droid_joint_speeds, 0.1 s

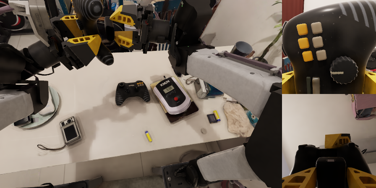R joints 8 94 62 39 -71 108, 375 -12 336, 17 98 5, -19 8 -98, 35. L joints -6 90 45 76 61 -36, 351 46 346, 32 -91 25, -95 -30 13, 71. Camera 56 -7 578, 44 -14 -88, -15 -98 8

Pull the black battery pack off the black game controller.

[0.06, 0.00, 0.00, -0.09, 0.05, -0.05, 0.71, -0.01, 0.00, 0.00, -0.01, 0.01, 0.03, 0.68]
